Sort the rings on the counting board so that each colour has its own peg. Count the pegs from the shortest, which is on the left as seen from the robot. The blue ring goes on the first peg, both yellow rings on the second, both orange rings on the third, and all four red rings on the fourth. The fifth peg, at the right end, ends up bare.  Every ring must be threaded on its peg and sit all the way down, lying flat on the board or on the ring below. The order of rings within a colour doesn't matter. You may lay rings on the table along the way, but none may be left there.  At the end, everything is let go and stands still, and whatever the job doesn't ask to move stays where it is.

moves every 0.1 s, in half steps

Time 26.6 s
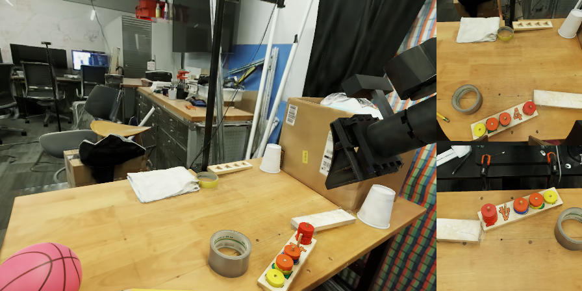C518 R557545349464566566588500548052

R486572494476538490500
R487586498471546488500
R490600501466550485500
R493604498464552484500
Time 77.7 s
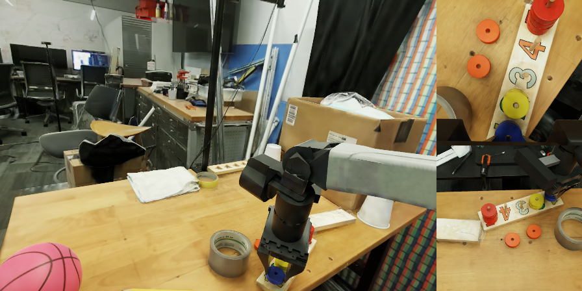C518 R536594341513593533592501461030

R499488502
R499488502
R500492500
R500498500
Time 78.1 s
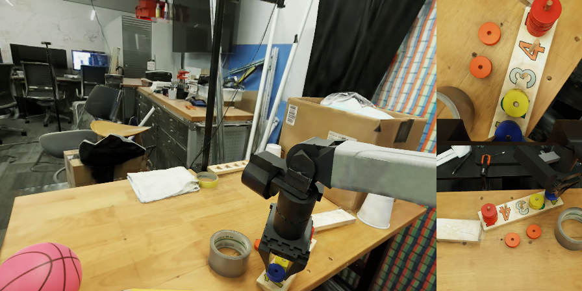C518 R536592341511593534592503461030

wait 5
R500504500500502500490
R500510500498502499490
R500514500497502497490
R498518501496502495490
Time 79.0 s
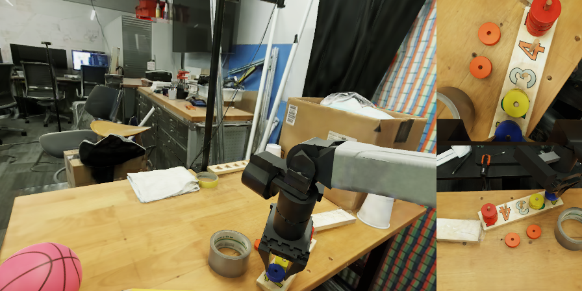C518 R536592341511593534592503461030

R499524502494500493490
R499530502493500492490
R499530502493500492490
R499530502493500492490
R499528502493500492490
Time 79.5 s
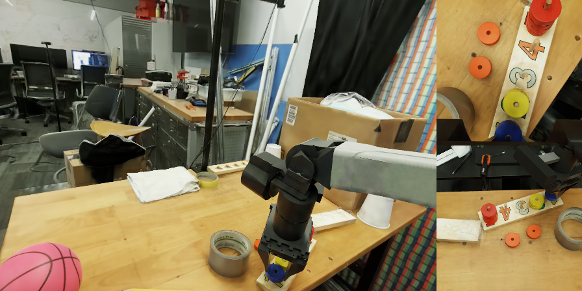C518 R536593341512593534592503460030

R499528502494500493490
R500526500494500493490
R500522500494500493490
R500512500
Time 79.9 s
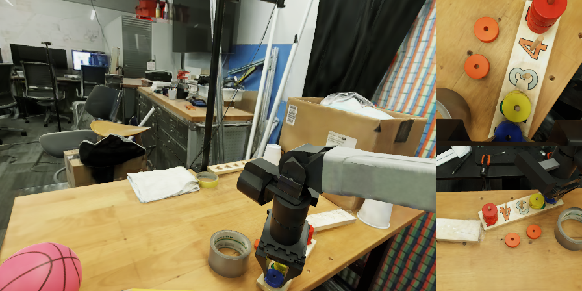C518 R536596341514594532592500460030

hold
hold
hold
R503456497509500508521
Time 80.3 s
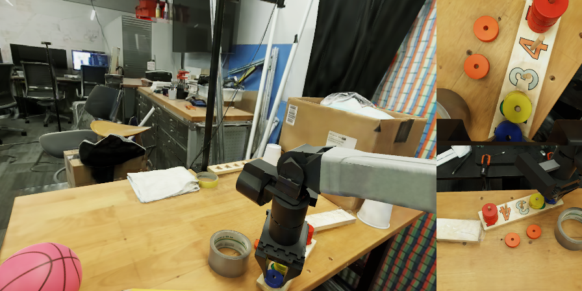C518 R536596341515594532592499460032

R507416494516500518521
R512398505518502518516
R515384516520504517500
R516402545515510508500
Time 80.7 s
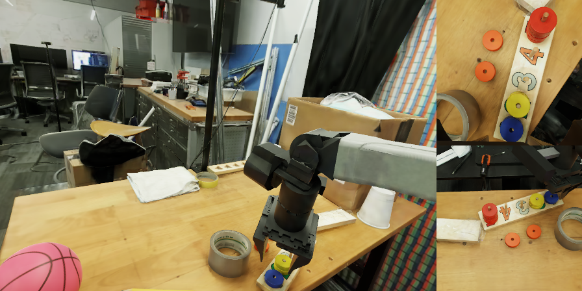C518 R536586344509593537591507459051

R520432565508512498500
R521464550502510491500
R517508549495508485500
R512528547495506483500
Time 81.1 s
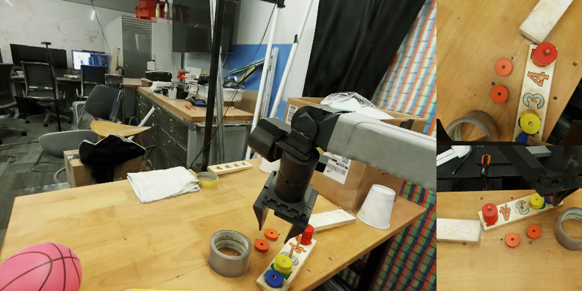C518 R535581355510592538587510453051

R500524563498506486500
R504512555503506491500
R510524541501504489500
R516536525498502488500
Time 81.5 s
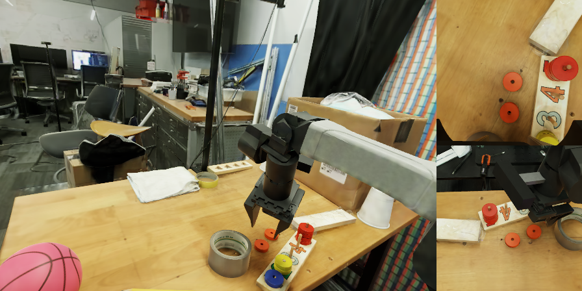C518 R534586364514592537586507449051

R511542522498502488500
R509542522499500490500
R506538519502500491500
R505530517505498494500
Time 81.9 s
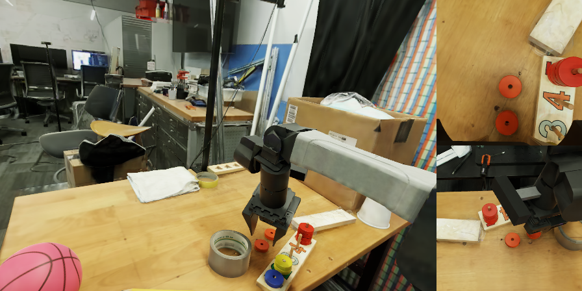C518 R534593365518593533585502448051

R504528513505498494500
R503528510505498494500
R503518511505498496500
R503518511505498494500
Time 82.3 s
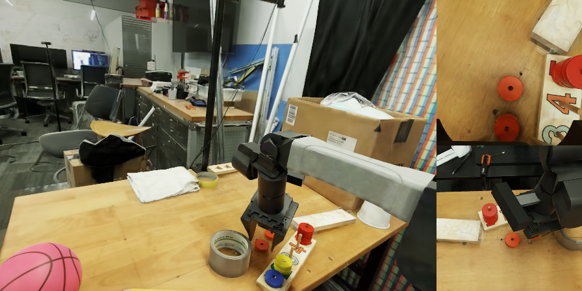C518 R534596366519593532585501447051

R503518510502498493500
R505522509502498493500
R505520509500498494500
R505512509503498495500
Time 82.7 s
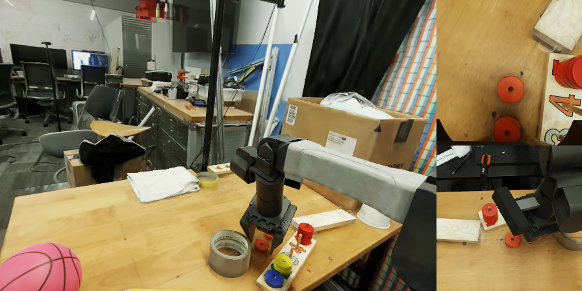C518 R534599366520593531585499447051

R505506509505498494500
R503502510505498496500
R503502510505498496500
R503502510505498496500
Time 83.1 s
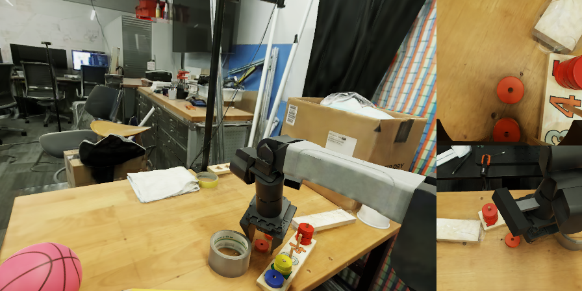C518 R535599366521593531585499447051

R502502508
R502502506
hold
hold
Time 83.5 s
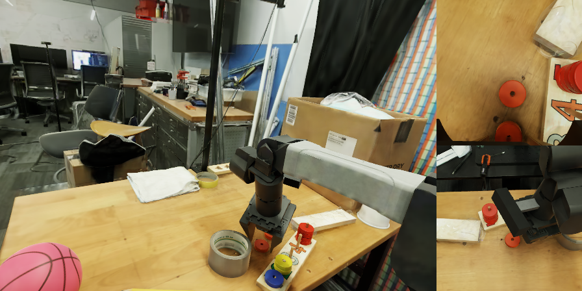C518 R535599367521592534585499448051

R501504498
R501502496
R501502496
R501502496
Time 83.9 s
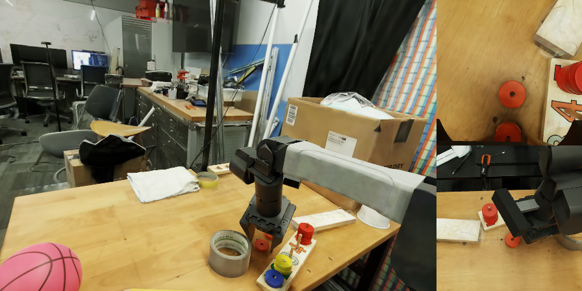C518 R535599367522592534585499448051

hold
hold
R498496499
R498496499
